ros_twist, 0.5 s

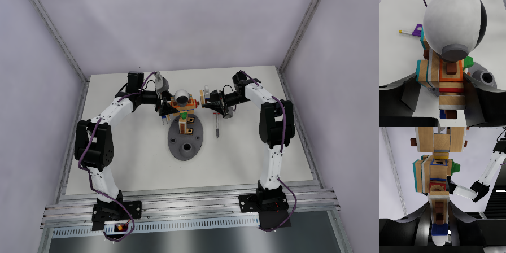R 396 -85 188, -6 94 -32, -100 -8 -3, 31. L 406 46 176, 8 -96 -28, -99 -10 5, 63. Camera -179 4 974, 50 -2 -86, -6 -100 -1

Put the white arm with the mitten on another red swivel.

right_twist: {linear: {x: 0.000, y: 0.000, z: 0.004}, angular: {x: -0.02, y: 0.16, z: 0.00}}
right_gripper: {position: 0.000}
left_twist: {linear: {x: 0.000, y: 0.000, z: 0.000}, angular: {x: 0.00, y: 0.00, z: 0.00}}
left_gripper: {position: 0.022}
